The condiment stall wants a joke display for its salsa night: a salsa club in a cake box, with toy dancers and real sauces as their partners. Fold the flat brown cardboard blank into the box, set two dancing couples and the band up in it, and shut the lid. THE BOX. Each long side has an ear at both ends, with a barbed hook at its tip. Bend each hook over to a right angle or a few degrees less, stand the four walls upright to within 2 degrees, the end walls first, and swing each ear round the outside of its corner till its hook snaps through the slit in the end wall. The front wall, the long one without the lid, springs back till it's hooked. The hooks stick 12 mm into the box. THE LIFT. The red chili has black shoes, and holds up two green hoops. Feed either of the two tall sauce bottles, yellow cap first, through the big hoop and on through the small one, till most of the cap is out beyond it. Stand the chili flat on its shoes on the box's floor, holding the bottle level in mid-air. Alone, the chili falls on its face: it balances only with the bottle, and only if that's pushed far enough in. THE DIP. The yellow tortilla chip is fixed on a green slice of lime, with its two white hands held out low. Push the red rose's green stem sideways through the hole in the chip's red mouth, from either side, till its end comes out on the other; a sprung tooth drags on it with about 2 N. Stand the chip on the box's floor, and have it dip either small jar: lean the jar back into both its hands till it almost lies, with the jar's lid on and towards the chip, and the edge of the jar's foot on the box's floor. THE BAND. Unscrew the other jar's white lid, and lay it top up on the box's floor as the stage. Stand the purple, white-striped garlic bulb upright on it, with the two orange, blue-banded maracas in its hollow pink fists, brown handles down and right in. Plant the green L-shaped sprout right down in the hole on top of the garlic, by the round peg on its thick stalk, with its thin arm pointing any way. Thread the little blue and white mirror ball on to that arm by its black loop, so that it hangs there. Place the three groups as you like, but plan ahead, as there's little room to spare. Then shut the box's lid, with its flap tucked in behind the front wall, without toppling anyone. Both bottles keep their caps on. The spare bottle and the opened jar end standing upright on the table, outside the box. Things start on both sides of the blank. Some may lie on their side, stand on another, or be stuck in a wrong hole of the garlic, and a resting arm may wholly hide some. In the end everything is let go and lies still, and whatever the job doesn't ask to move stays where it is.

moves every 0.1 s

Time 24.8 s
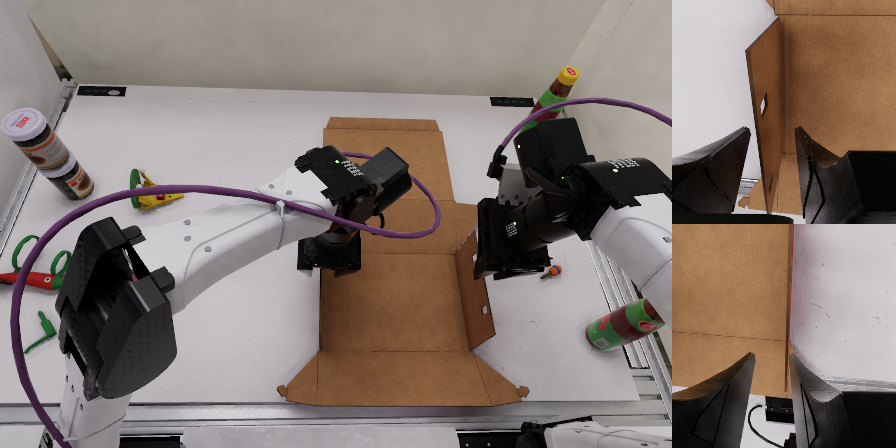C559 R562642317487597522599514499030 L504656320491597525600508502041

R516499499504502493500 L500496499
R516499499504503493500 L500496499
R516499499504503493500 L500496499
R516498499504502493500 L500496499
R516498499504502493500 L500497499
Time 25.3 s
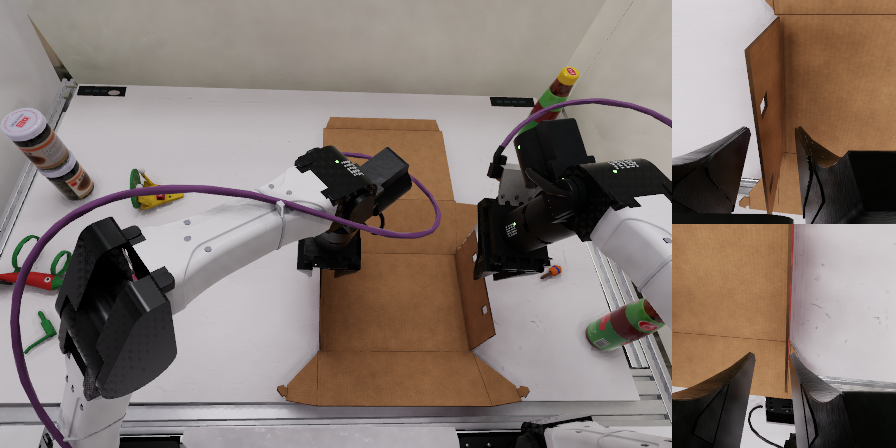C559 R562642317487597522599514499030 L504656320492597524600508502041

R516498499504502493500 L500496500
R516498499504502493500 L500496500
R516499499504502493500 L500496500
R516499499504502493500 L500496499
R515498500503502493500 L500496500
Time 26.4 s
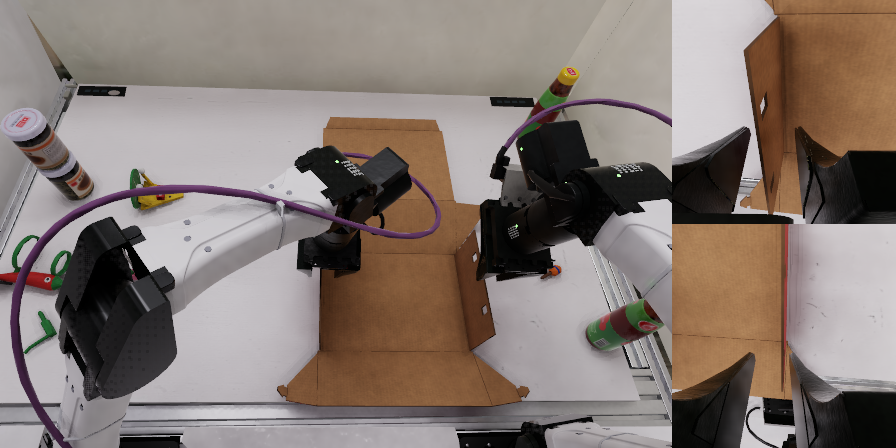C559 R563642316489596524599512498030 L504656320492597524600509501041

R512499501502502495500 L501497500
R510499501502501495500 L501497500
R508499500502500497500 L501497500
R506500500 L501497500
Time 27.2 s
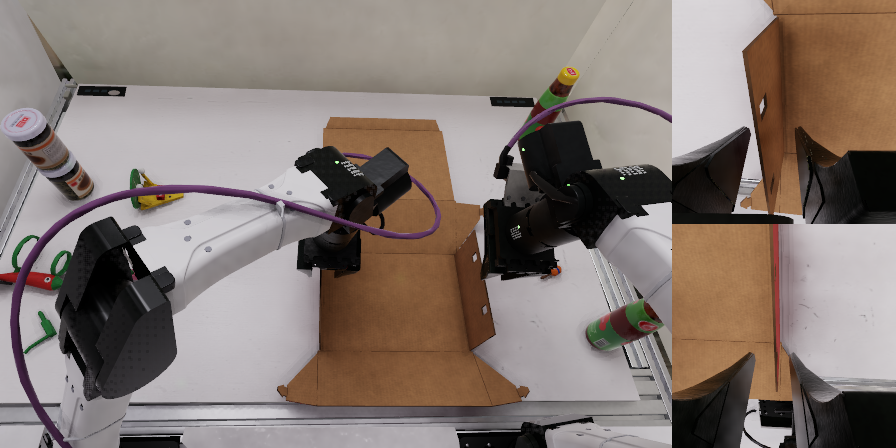C559 R565642316492596526600509498030 L504657320492597524600508500039

R504518505500500498500 L498499500500501494490
R503519505 L498497501501500493493
R503519508 L500496503502500493493
R502518509 L502495504502500493493
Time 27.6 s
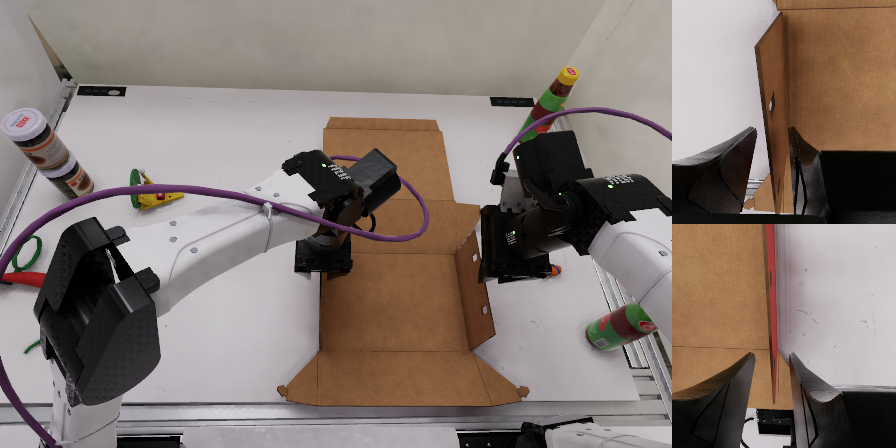C559 R565646317493596526600508497030 L503657319496597524600504500028

R502519509 L503497504501501494495
R502518507 L502498503501500495500
R502513506 L501497503501500496500
R502512506 L501497502501500497500
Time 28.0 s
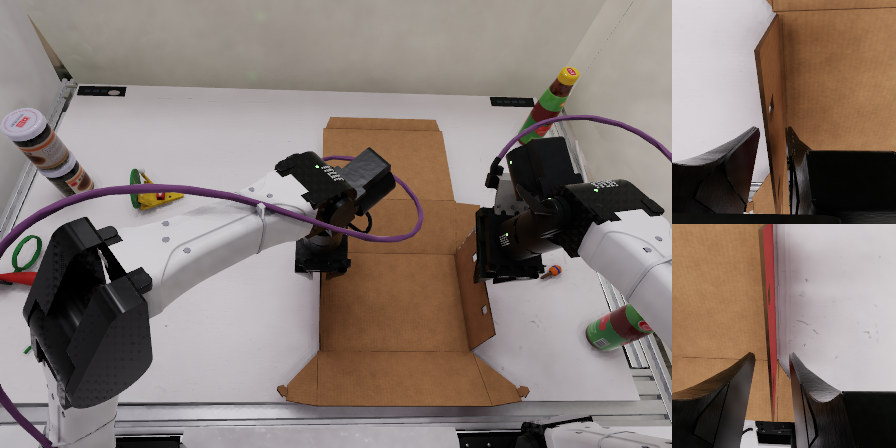C559 R565650318493596526600508497030 L503658319499597523600502500025

R502512505 L502496502
R502514504 L502495503
R502515504 L501496503
R502513504 L500496502
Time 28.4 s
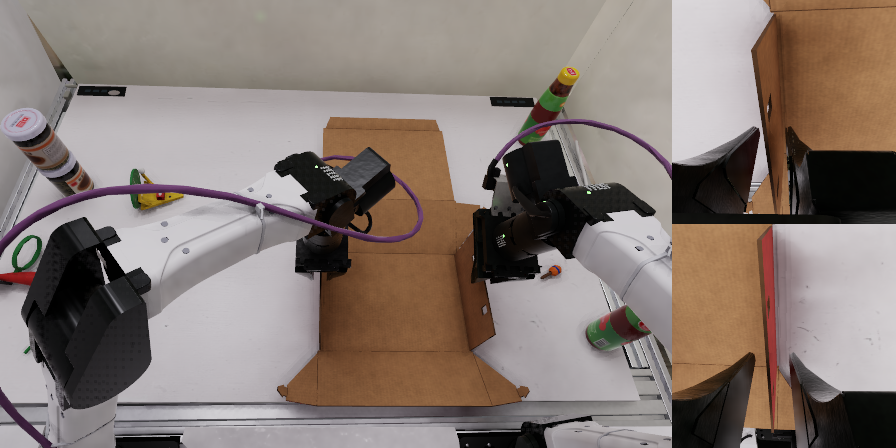C559 R565652319493596527600508497030 L503658319500597524600501499025

R502510503 L500496502
R502507502 L500496503
R503506501499500498470 L500496502501500498476
R503506500499500498470 L500496502501499499476
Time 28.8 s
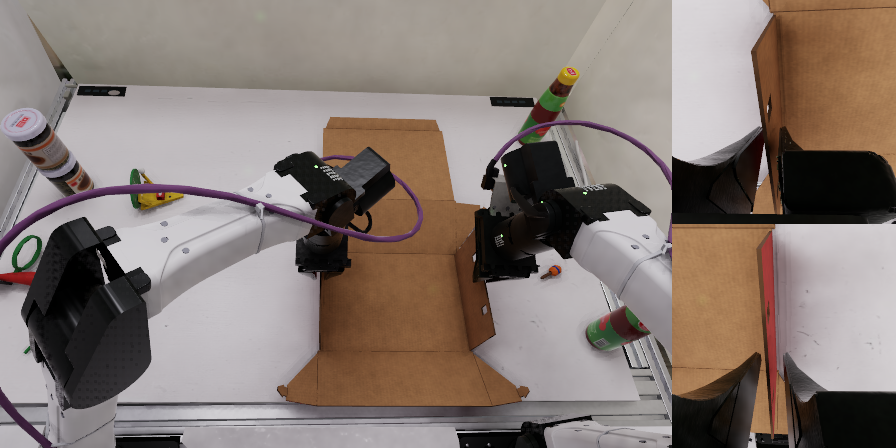C559 R565653320493596527600508497011 L503658320500597524600500499009

R503506500499500499481 L500496502501499499485
R502506500 L499496501
R502506499 L499496500
R502506499 L499496500
R503506499 L499496500
R503506499 L499496500
R502506499 L499496500
R502506499 L499496500
R502506499 L499496500
R503506499 L499496500
R503506499 L499496500
R502506499 L499496500
R502506499 L499497500
R502506499 L500497501
R502506499 L500497501
R503506499 L500498501
R503506499 L500497501
R503506499 L500498501
R502506499 L500498501
R502506499 L500498501
R503506499 L500498501
R503506499 L500498501
R502506499 L500498501
R503506499 L500498501
R503506499 L500498501
R503506499 L500498502
R503506499 L500499502
R503506499 L500499502
R503506499
R499506499 L497499501
R496506499 L494499501
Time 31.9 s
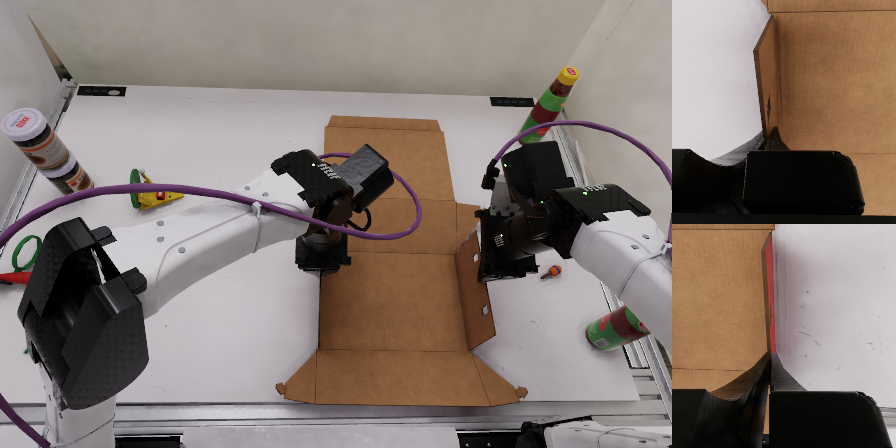C559 R565653320493596527600508497003 L504657320501597524600499500003

R487506499 L485499500
R480506498499499498498 L476500498
R469506498498500497498 L465502498
R465506498498500495498 L461504499
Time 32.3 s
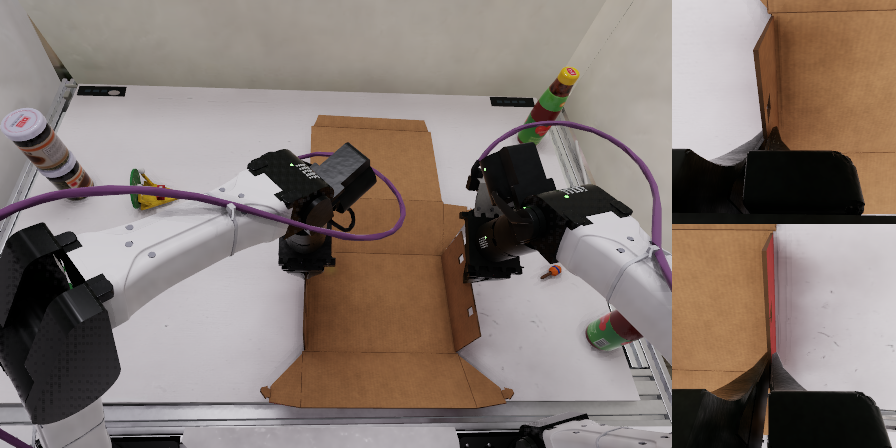C559 R557653320491596528600510499002 L496655319500597525600500502003

R462506498498501493498 L459506500500501500499
R461507498497501492498 L458507500
R474507497497502493498 L471507501
R477507496497503492498 L475507501500502501499
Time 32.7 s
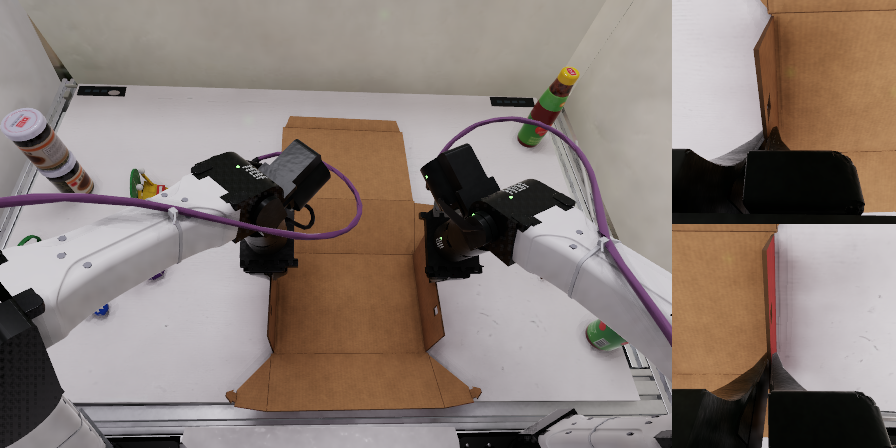C559 R544653320493595529600507501002 L484654318500597525600499503003

R481507495496503492498 L479508501500503502499
R480507495496502491498 L477510500
R485507495496502493498 L481509500
R488507494496503494498 L484510500499502502499
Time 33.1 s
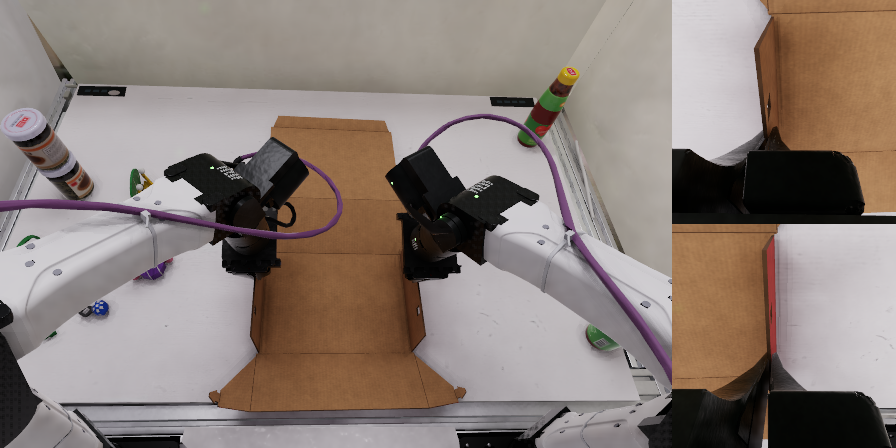C559 R538653320498595530600502501002 L478654318500597526600499504003

R491508494495503494498 L487510500499502502499
R491508494495503494498 L486510499499502503499
R491508494495502494498 L486510499499502503499
R492508494495502495498 L487510499498502503499
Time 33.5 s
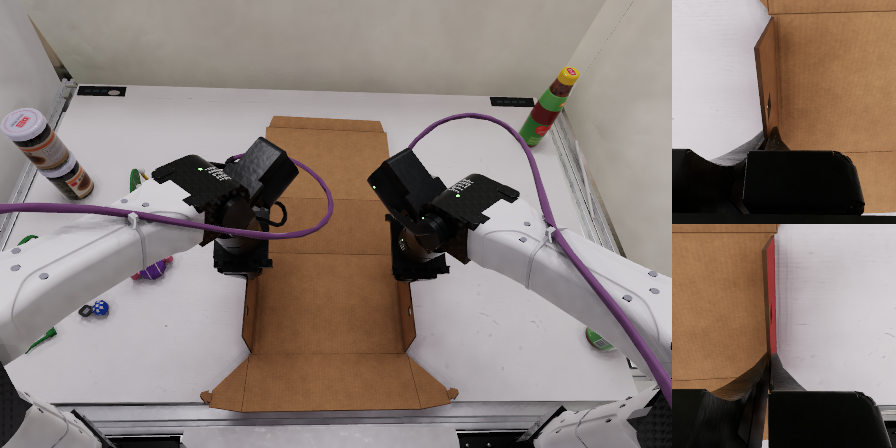C559 R534653320501595530600499501002 L475654317500597526600499503003

R495508494495502495498 L489510499498502503499
R495508495495502496498 L489510499498502503499
R494508494495502495498 L488510498498501503499
R494508494495502496498 L488510498498501503499
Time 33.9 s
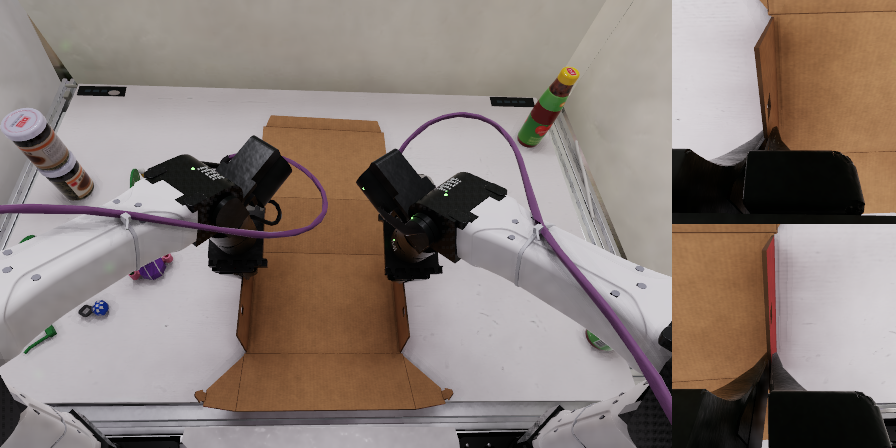C559 R533653319502595530600498500002 L474654318500597526600499503003

R496508494495502496498 L490510498498501503499
R499508494495502496498 L493511498498501503499
R501508495496502497498 L494511498498501503499
R501508495496502497498 L494511498498501503499
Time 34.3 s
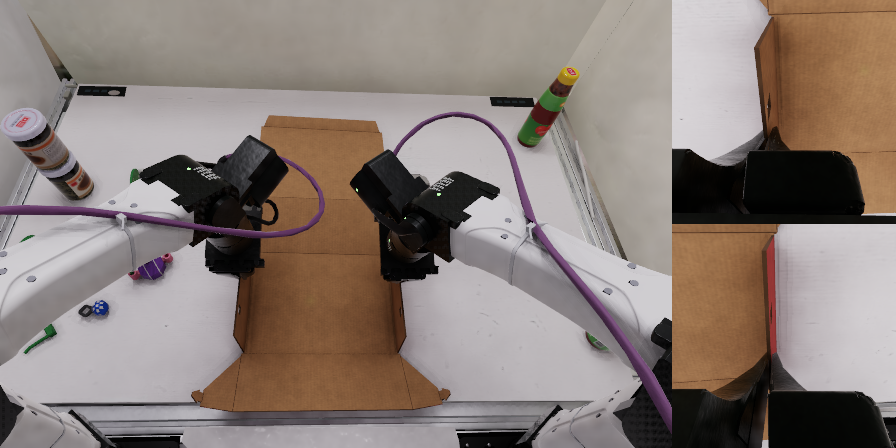C559 R531653319503595530600497500002 L473653318500597526600500503003

R501508495495502497498 L494511498498501503499
R501508495495502497498 L494511498498501503499
R501508495495502497498 L494511498498501503499
R501508495496502497498 L495510498498501503499
R501508495496502497498 L495508498498501503499
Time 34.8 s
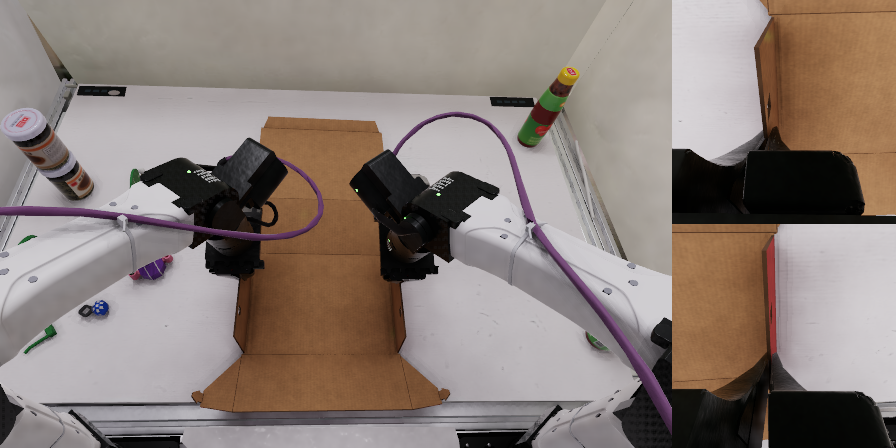C559 R531653319503595530600497500002 L473655318500596526600499503003

R501508495495502497498 L495507498498501503499
R501508495495502497498 L495506498498501503499
R501508495495502497498 L495506498498501503499
R501508495496502497498 L495506498498501503499
R501508495496502497498 L495505498498501503499
R501508495496502497498 L495505498498501503499
R501508495495502497498 L495505498498501503499
R501508495495502497498 L495505498498501503499
R501508495496502497498 L495505498498501503499
R501508495496502497498 L495505498498501503499
R501508495496502497498 L496505498498501503499
R501508495496502497498 L497505499
R501508495496502497498 L497504499
R501508495495502497498 L497504499
R501508495495502497498 L497504499
R501508495496502497498 L497504499
R501508495496501497498 L497504499
R502508495495501497498 L497504499
R502508495495501497498 L497504498
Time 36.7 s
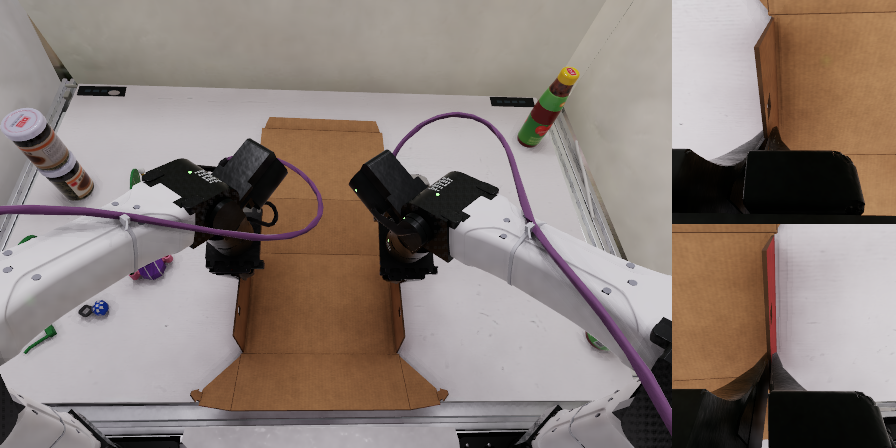C559 R531653319503595530600497499002 L473655318500596526600500502003

R502508495495501497498 L497503498
R502508495495501497498 L497501497
R502508495496501497498 L497501497
R502508495495500497498 L497501497
R501506496495501497498 L498500498
R500504498495501497498 L498500499
R500504498495501497498
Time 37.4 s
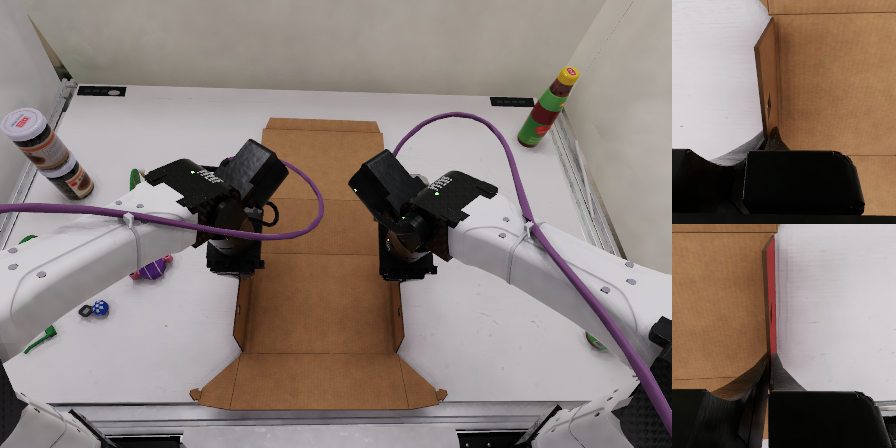C559 R531653319503595529600497499002 L473656319499596526600500501003

R500504497496500497498 L498499499
R501504497496500497530 L498498498499500501531
R501504497496500497530 L498498498499500501531
R501504497496500497526 L501497499500498499526
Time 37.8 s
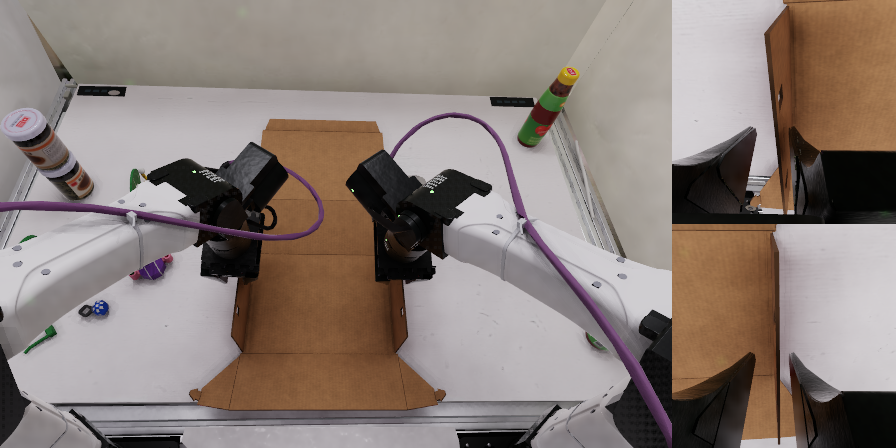C559 R531654319505596528600496499030 L469657317493597524600507498031

R501501498498500498500 L509497503501496495500
R500499499 L512496504502495493500
R500498499 L513496505502495492500
R500498499 L514496505502495492500
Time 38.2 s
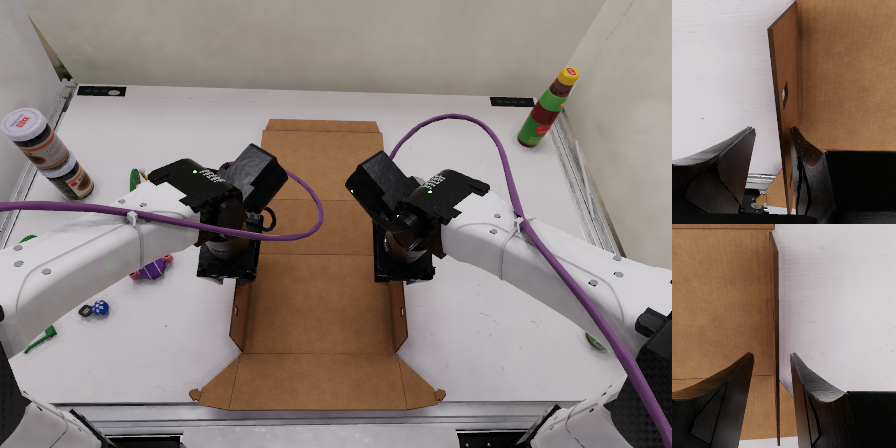C559 R531655319505596527600495499031 L468657316492597523600509497032

R500498499 L515496505502495491500
R500498499 L515496505502495491500
R500498499 L515496505502495491500
R500498499 L515496505502495491500
R499498500 L515496505502495491500
R499498501 L515496505502495491500
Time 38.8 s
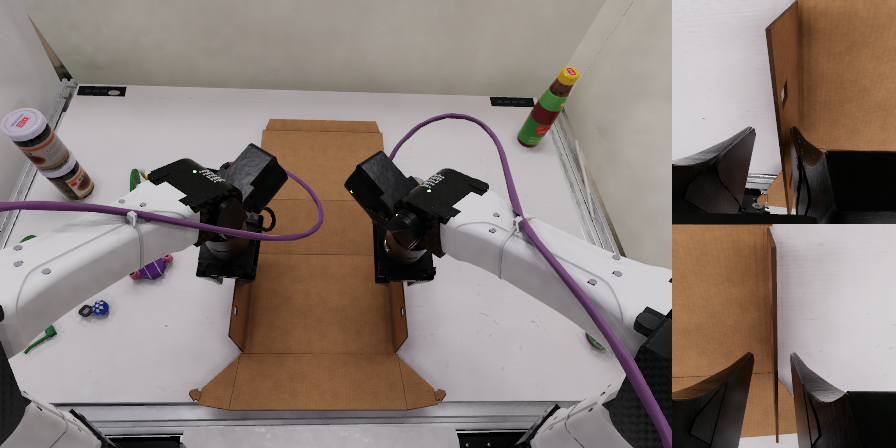C559 R531655319506596526600494499031 L468657316491597523599510497032

R499499501 L515496505502495491500
L515496505502495491500
L515496505502495491500
L515496505502495491500
L515496505502495491500
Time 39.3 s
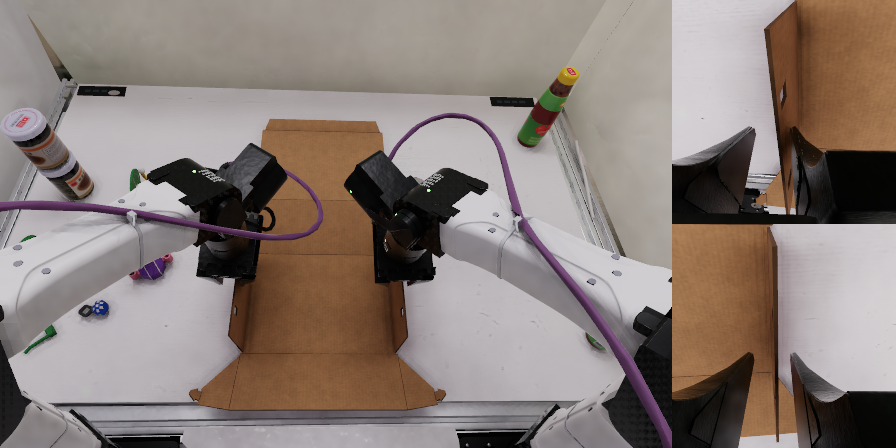C559 R531655318506596526600494499031 L468657316492597523600508498032

L514496505502495492500
L512496505503496494500
L509496504502498496500
L506496504502499497500
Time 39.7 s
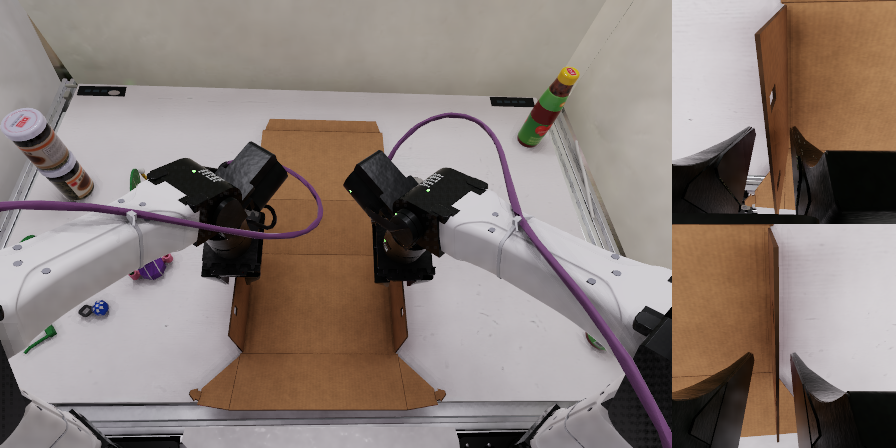C559 R531654319506596526600494499031 L470657317495597523600505501032

L506496503502500497500
L505496503502500497500
L505496503502500498500
L504496503
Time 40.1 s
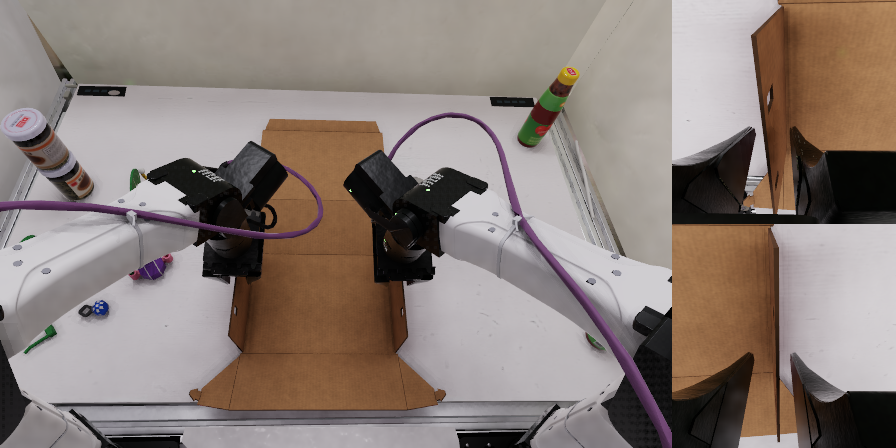C559 R531654319506596526600494499031 L471657317496597523600504501032

L504496503
L504496503
L504496503
L504496503
L504496502
L503497502
L503497502
L503497501
L503498501
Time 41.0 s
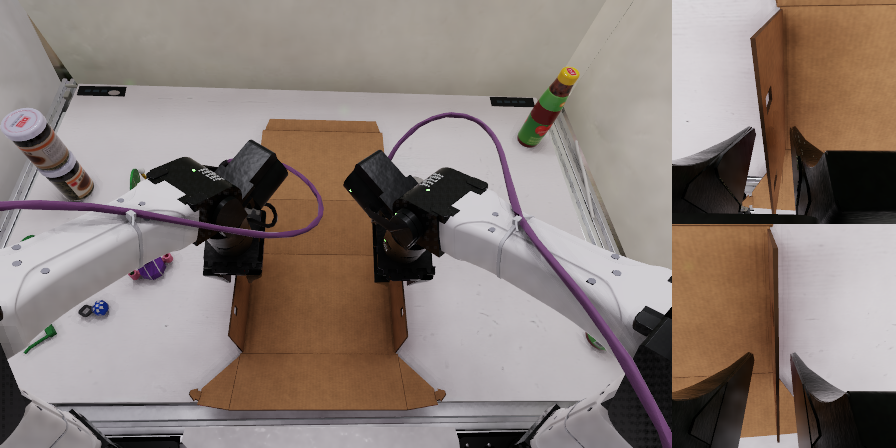C559 R531654319506596526600494499031 L471656317497597524600503501032

R502500501500501502493 L501498503501501497488
R504501502500501503493 L500499505501501495488
R506502502500501505487 L499499506501502493481
R506502502500501506491 L498499506501502493489
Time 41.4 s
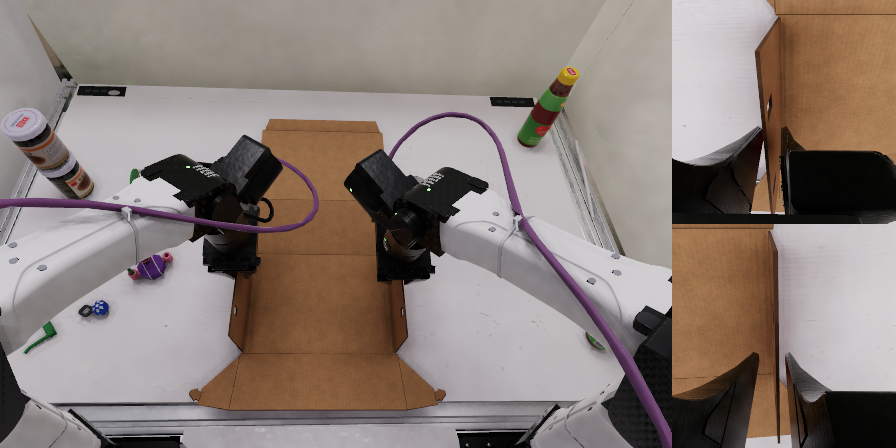C559 R531654319506596527600495498020 L471656319500597524600499503015

R508503501499501507487 L499499502500503495482
R508503498499500508492 L500499499500504497489
R505501496499499507485 L503498497501504500495
R502500496500498506489 L503498496501504504500
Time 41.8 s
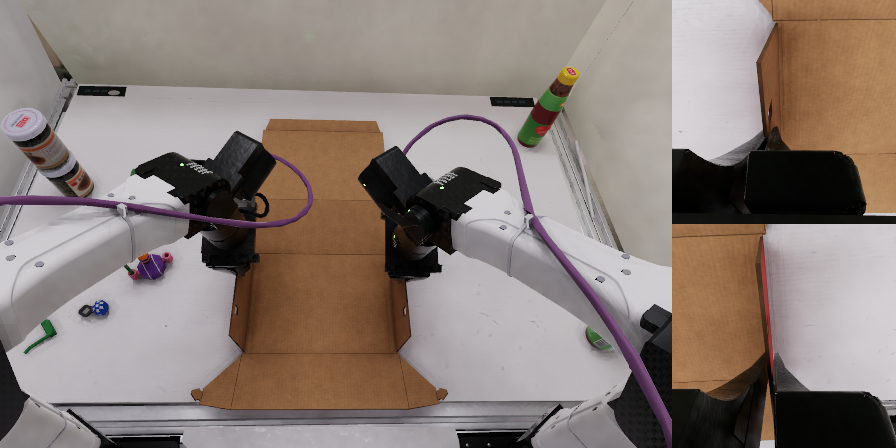C559 R533655320502596526600499496004 L471656320504597524600496503003

R499499496500497503495 L504498496501503507500
R499501496500498499500 L503498497501502510500
R499500496500499498500 L503499497501502511498
R499500496500499497500 L503501497501502511498
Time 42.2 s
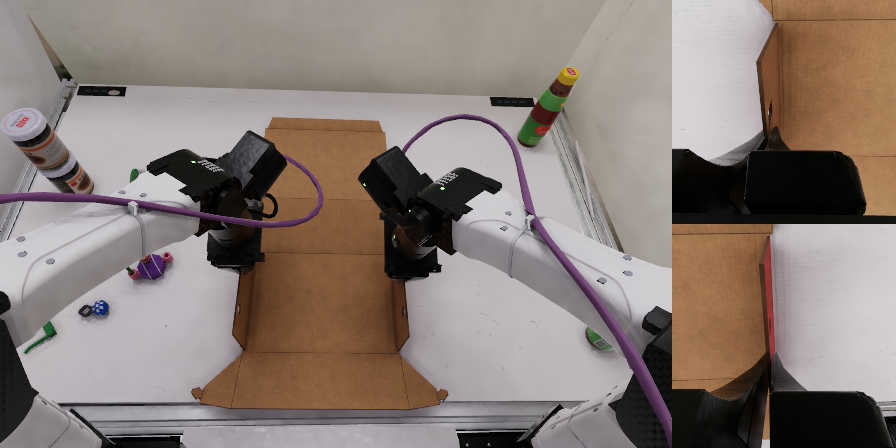C559 R533655320502597526600499497003 L473656320499597524600500502003

R499500497 L501501496500502509498
L499500497500502507498
L498500498501501505498
L498500497501501504498
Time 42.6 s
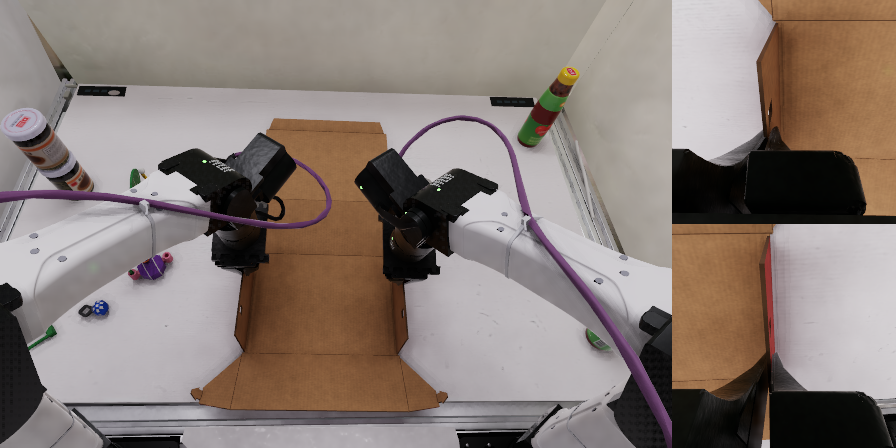C559 R533655319504597526600497496003 L473656320496597524600504501003

L498501497501501504498
L498501497501501504498
L498501497501501504498
L498501497501501504498
L498501497500501504498
L497501498500501504498
L497501498500501503498
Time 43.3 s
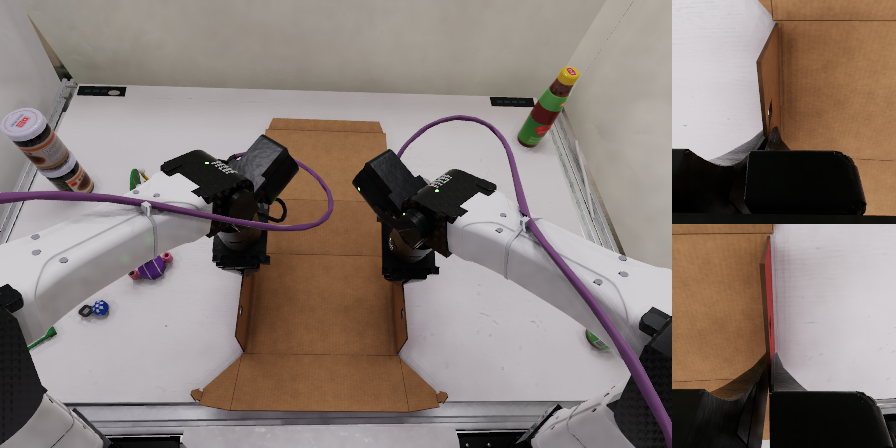C559 R532655319504596526600497497003 L473656320495597525600505502003

L497501499500502503498
L498501499500502503498
L498501499500502503498
L497501499500501503498
L497501499500502503498
L497501499500502503498
L497501499500502503498
L497501499500502503498
L497501499500501503498
L497501499500501503498
L497501499500501503498
L497501499500502503498
L497501499500502503498
L497501500
L497501500
L497501500
R499500500499500498498 L498501500500502504498
R497500500499500496498 L500501500500502507498
R498501500499500496498 L500500500500502506498
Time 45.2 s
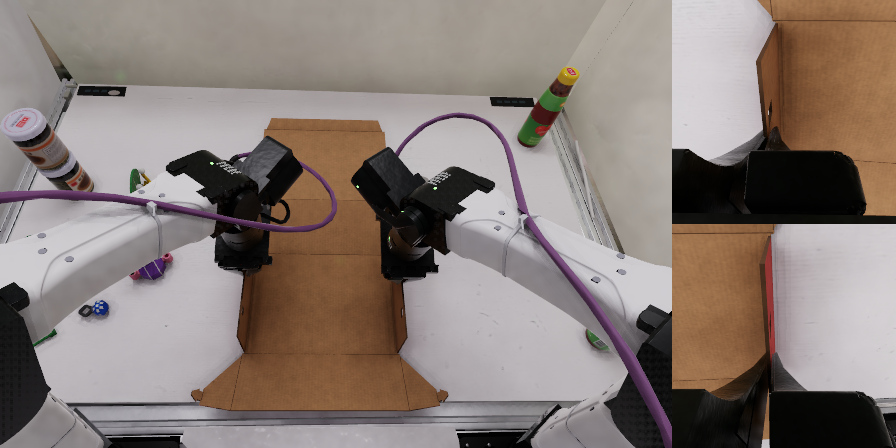C559 R532655320504596526600496498003 L474656320492597525600507502003

R499502499500501497498 L499500499500501505498
R501502498500501497498 L499499498
R502502498 L498498498
R502502498500502497532 L498498499500502501532
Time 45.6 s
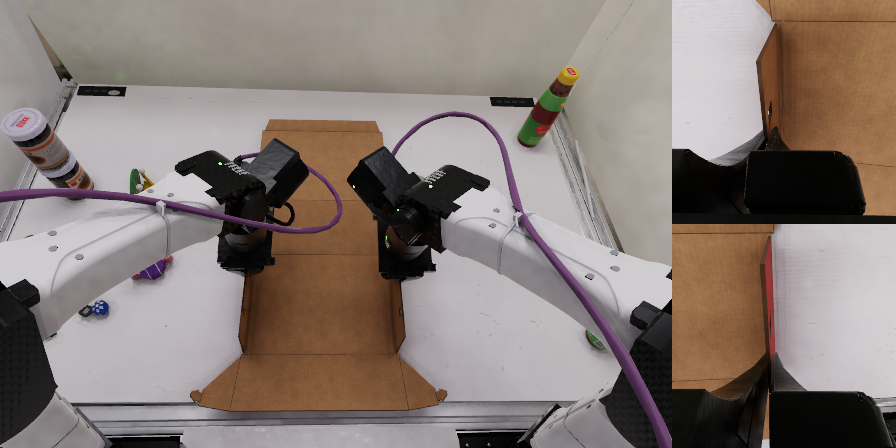C559 R531655320505597526600495498004 L474657320490596525599510502005

R502502498500502497532 L498498499500502501532
R502502499500502498527 L499499499500502501527
R501502500
R501502501 L501499498
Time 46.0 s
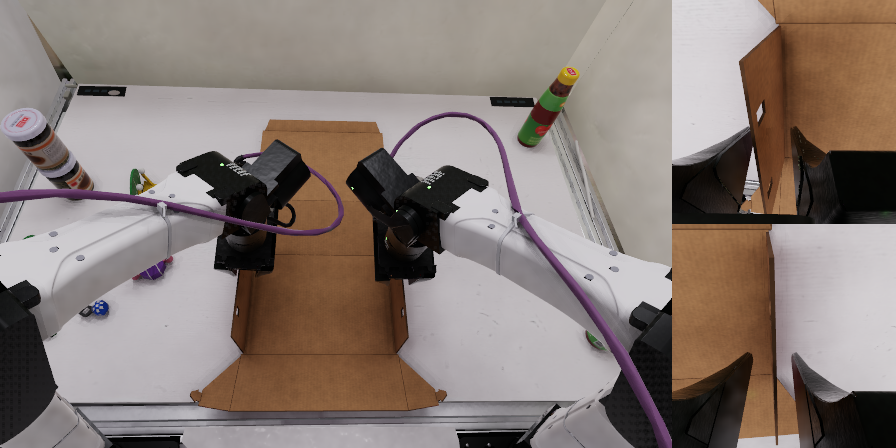C559 R532655319506597525600494499033 L473657320488596526599512501034

R501502501 L501499498
R501502501 L501499498
L501499498
R501502501 L501499498
L501499498
L502499498
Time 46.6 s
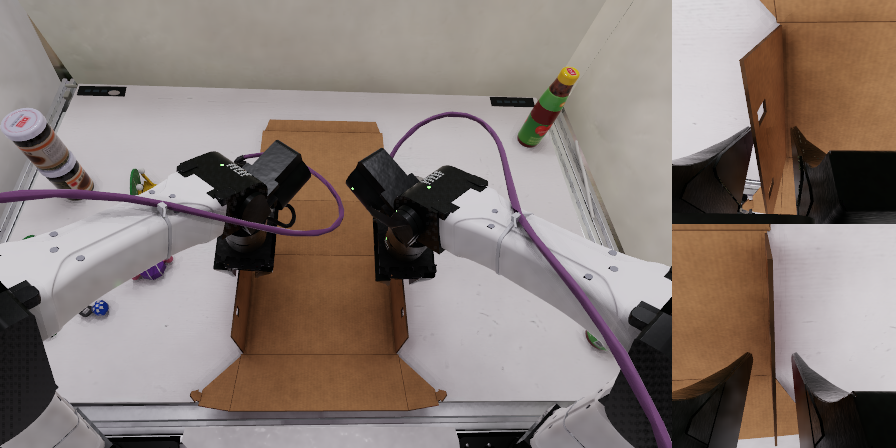C559 R532655319507596526600493499033 L473657320488596526599513500034

L502499499
L502500499
L502499499
L502499499
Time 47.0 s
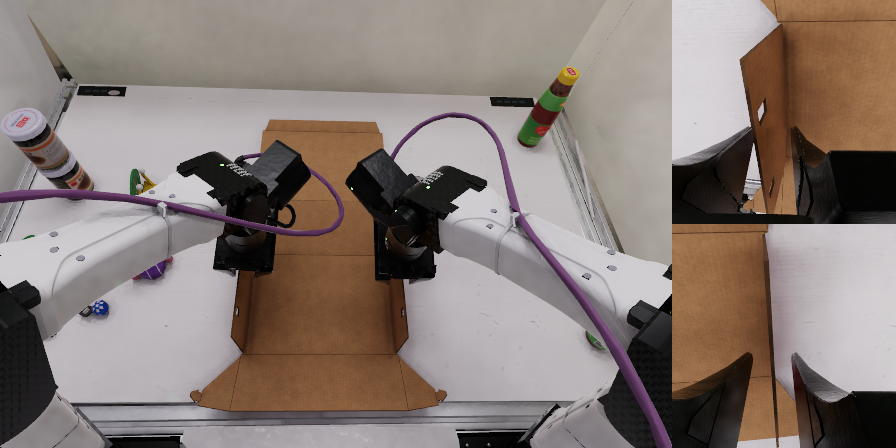C559 R532655320507596526600493497033 L473657320488596526599513500034

L502499499
L502499499
L502499499
L502499499
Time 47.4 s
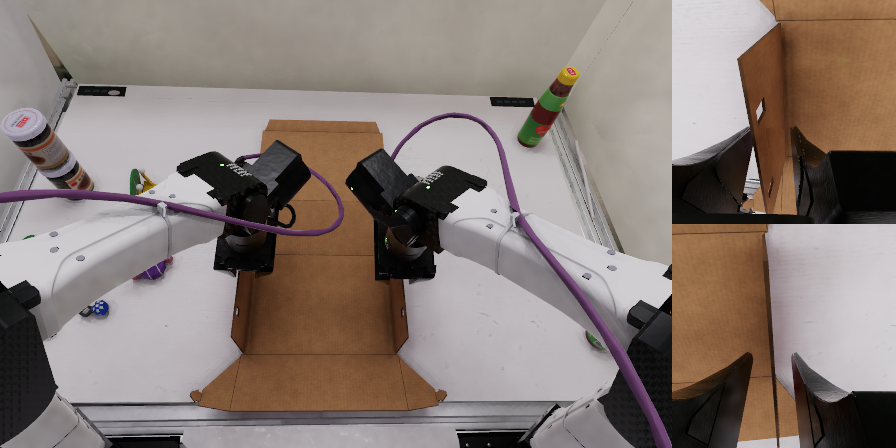C559 R532655320507596526600493497033 L473657320488596525599512500034

hold
hold
hold
hold
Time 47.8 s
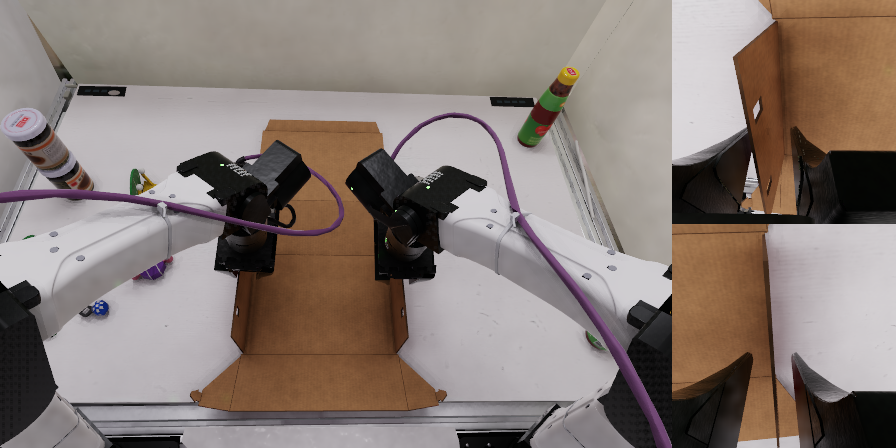C559 R532655320507596526600493497033 L473657319489596525599511500034

hold
R500489499 L500487501
R499477499 L500476501
R499463498 L500462501
R499452499 L499456499
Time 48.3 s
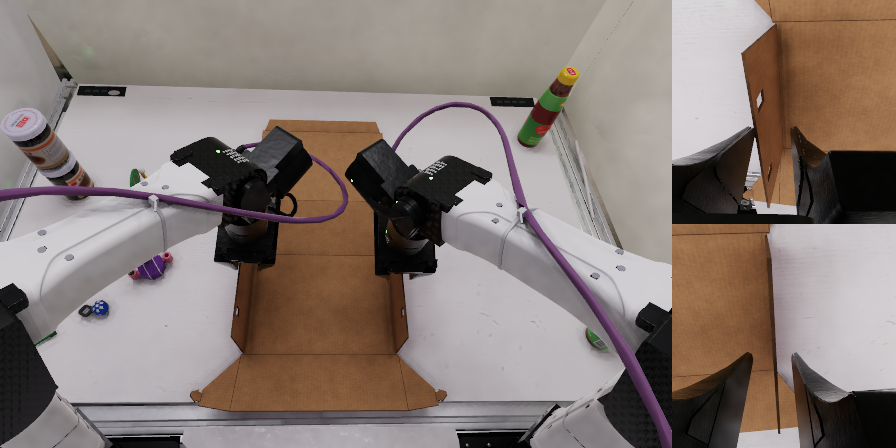C559 R531650321507596526600494497033 L475650321490596526599510500034

R501457496 L497461495
R504464492 L495468493
R505478490 L493482491497500502500
R505487491 L493491492497499502500
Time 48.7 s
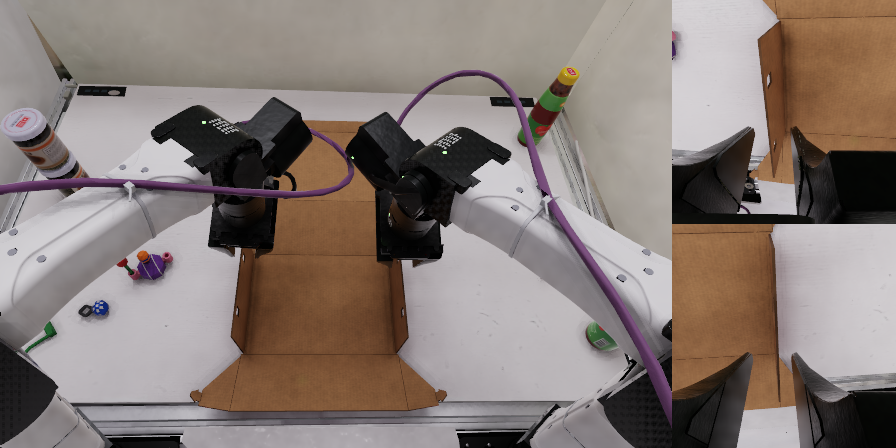C559 R531641320507596526600494497033 L475641321490596526600510500034

R504492493 L495497494
R502492496 L497498496
R501492498 L499498498
R500492499
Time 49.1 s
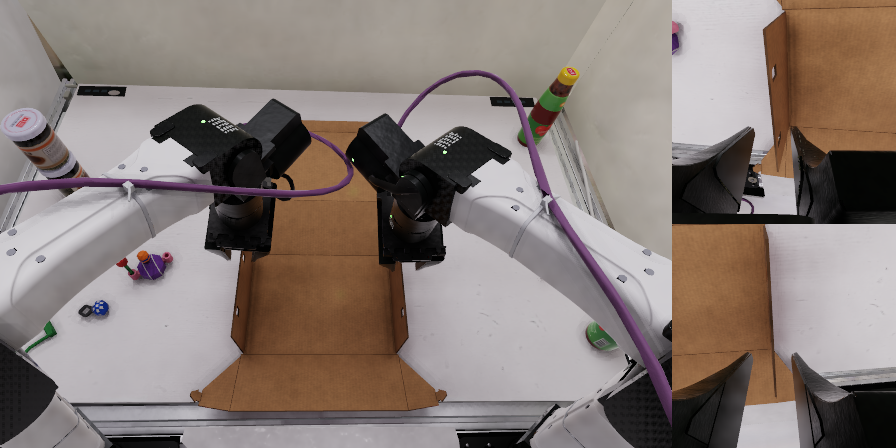C559 R532641319508597525600493497033 L474640319489596524599511500034

R500492499
R500492499
R500492499
R500492499
R500492499
R500492499
R500493500
R499494500
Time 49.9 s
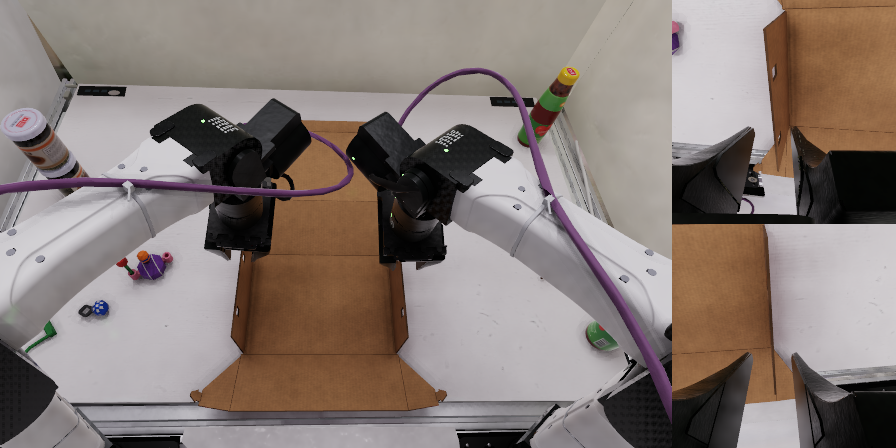C559 R532640319508597525600493497033 L474640319489596524599511500034

R500495500
R500496499
R500496500
R500497500
R500497500
R499496500
R499497500
R500497500
R500497500
R500497500
R500497500
R510494507
R529489519499499502500
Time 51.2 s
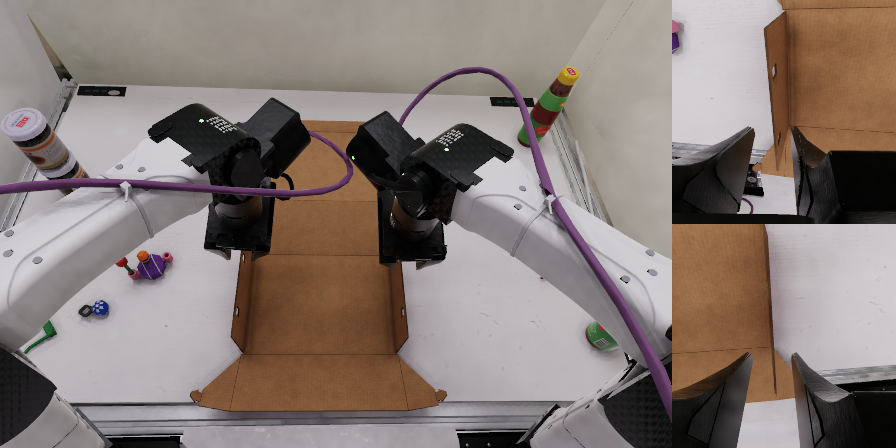C559 R532640319508597525600492497033 L474640319489596525599511500034

R539487524499498503500
R533488520499498503500
R516493507498495502500
R500496498498493502500
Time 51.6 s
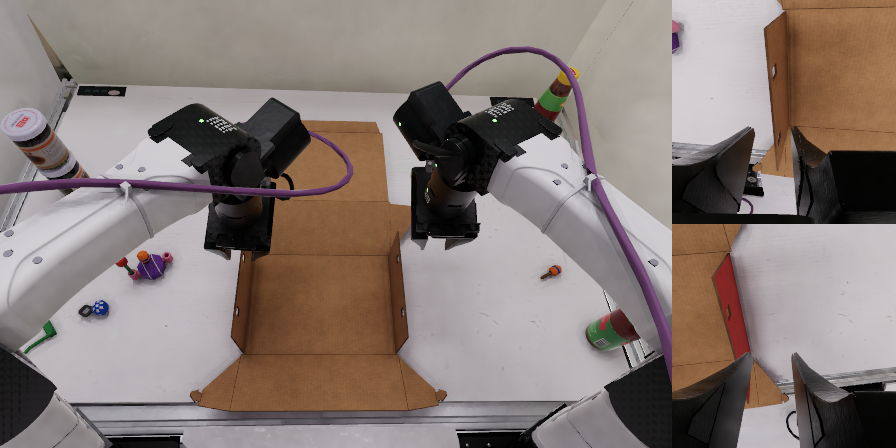C559 R543637326509597525599493493033 L474640319489596525599511500034

R495498497498494503500
R496499497498496503500
R496499497499496503500
R496499498499497502500
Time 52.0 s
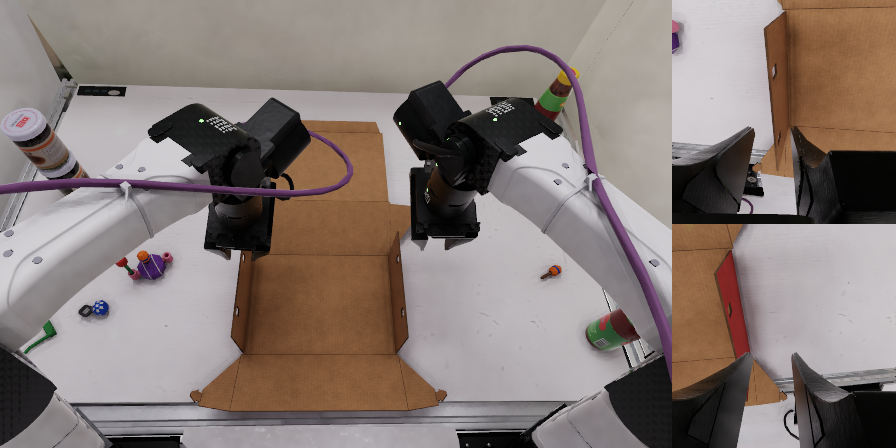C559 R543637326508597524600493495033 L474640319489596525599511500034

R496499498499497502500
R496499498499497502500
R496499498499497502500
R496499498499497502500
R496499498499497502500
R497499498499497502500
R498499499
R499499499
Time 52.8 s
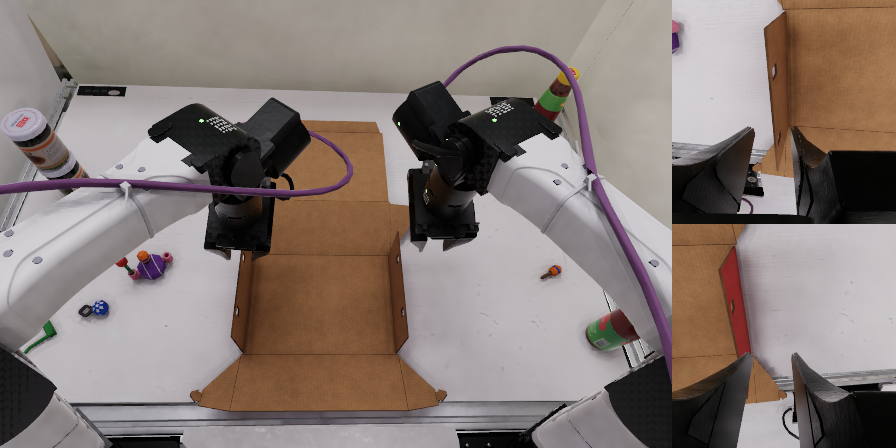C559 R542637325506597523600494497033 L474640319489596525599511500034

hold
hold
hold
R497504508499498506489 L502501500500503496514
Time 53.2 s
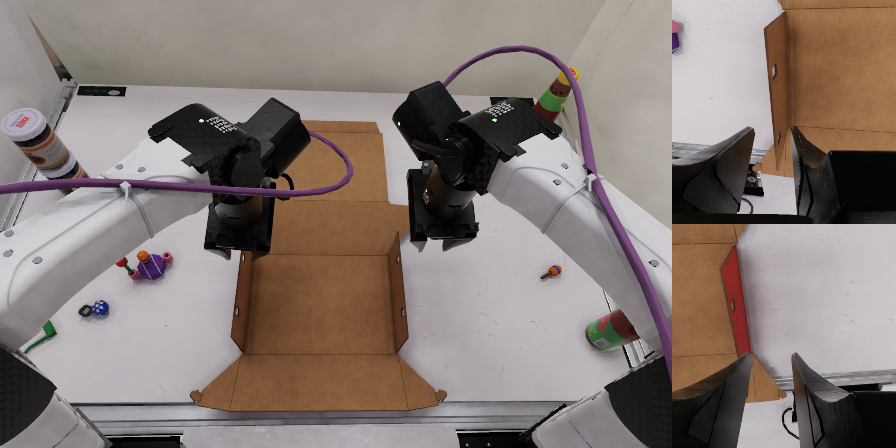C559 R542637325506597523600495498032 L474640319489596525599511500035

R495509515497497511489 L504502499500506493514
R492514529496496518478 L517506498503511490520
R492518542497497522485 L529511498506514488511
R491519541497497519490 L530512500507513490508
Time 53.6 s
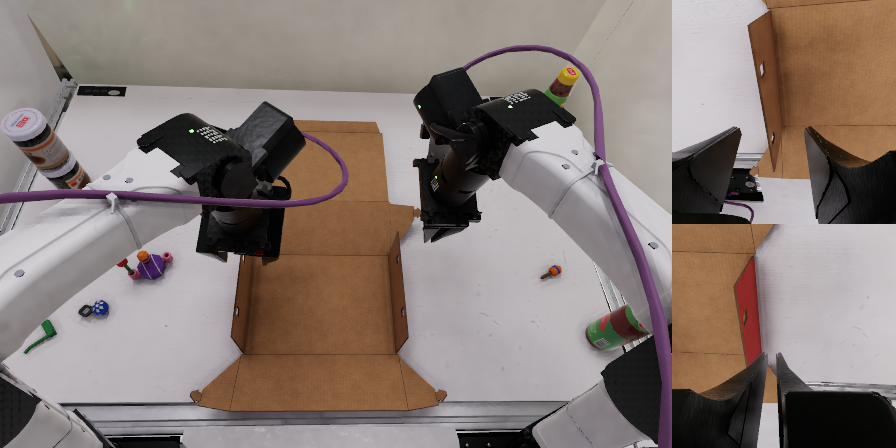C559 R541639331492598520600509499008 L476641318498596527600504494057

R489522543498496521491 L538516502510515490500
R487520544499495524492 L543517503513517490500
R489516538500496521500 L537515504512514492500
R492518542500497523500 L539515506515515491500
